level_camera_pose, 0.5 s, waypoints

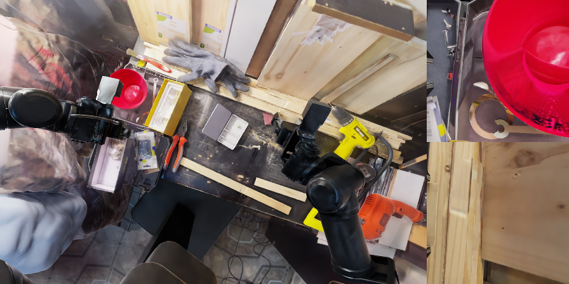R 244 635 80, 16 80 58, 96 0 -28, 64. L -296 658 38, -3 100 -8, 97 1 -23, 20. Camera 718, 1 100 1, 100 -1 0
R561659270516580558596500472064 L426665260497600492597501477020

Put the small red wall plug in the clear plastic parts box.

R561659270516580558596500472053 L427667261495598483597500477019
